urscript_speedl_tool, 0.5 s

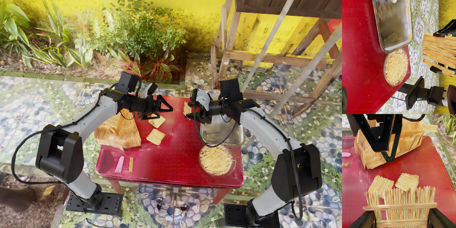R 84 707 430, -84 50 19, 18 -8 98, 49. L -17 723 430, 85 53 3, 53 -83 -17, 98. Camera 919, 2 86 50, 100 -2 0

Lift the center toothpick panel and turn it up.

speedl(in_tool([-0.154, 0.052, -0.031, 0.04, -1.06, -0.02]), a=5) # right
rq_move(139) # right
speedl(in_tool([-0.012, -0.084, 0.049, 0.93, -0.31, 0.32]), a=5) # left
rq_move(0) # left
